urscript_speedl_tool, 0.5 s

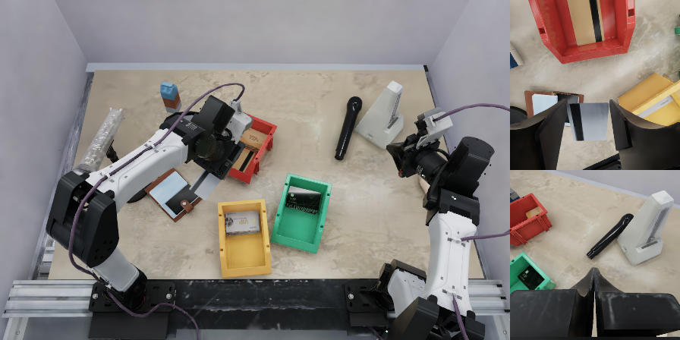R 321 732 462, -41 28 87, 90 2 43, 0. L -94 832 463, 23 90 37, 80 4 -59, 53. Camera 958, 0 88 48, 100 0 0

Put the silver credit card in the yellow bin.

speedl(in_tool([0.000, 0.000, 0.000, 0.00, 0.00, 0.00]), a=5) # right
rq_move(255) # right
speedl(in_tool([-0.077, 0.177, -0.059, 0.27, 0.47, -0.38]), a=5) # left
rq_move(118) # left
